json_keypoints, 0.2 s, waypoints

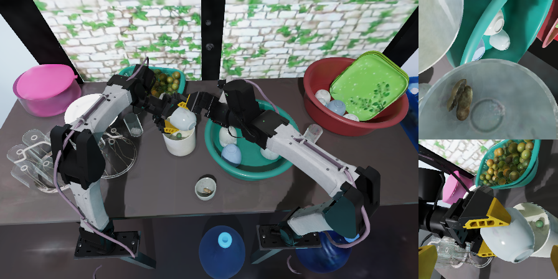R 334 -28 306, 65 62 -43, 16 -67 -72, 94. L 365 45 217, -8 -82 -57, 43 -54 72, 81. Camera -147 -27 854, 55 -3 -84, -4 -100 0
{"right": {"points": [256.4, -102.8, 358.1, 325.2, 10.2, 346.9, 343.8, -66.3, 265.0]}, "left": {"points": [374.6, 143.3, 285.3, 386.7, 17.6, 253.6, 343.4, 72.6, 180.5]}}

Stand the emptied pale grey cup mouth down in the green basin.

{"right": {"points": [256.7, -103.0, 358.0, 325.4, 10.1, 346.8, 343.9, -66.2, 264.8]}, "left": {"points": [385.7, 149.2, 279.6, 387.6, 30.5, 244.7, 351.2, 57.2, 204.3]}}
